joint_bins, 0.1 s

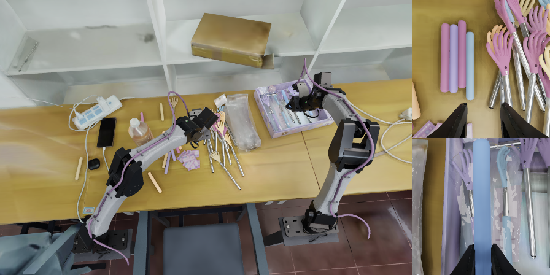R joints -10 119 94 -39 -25 -10, 500 -418 124, 46 34 -82, 18 -94 -29, 11. L joints -50 141 127 -53 -21 -49, 410 3 102, 51 -5 -86, 3 -100 8, 27. Camera -85 -15 974, 47 -1 -88, -7 -100 -2

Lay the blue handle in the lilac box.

123 136 139 126 134 118 0 128 129 123 135 128 128 80
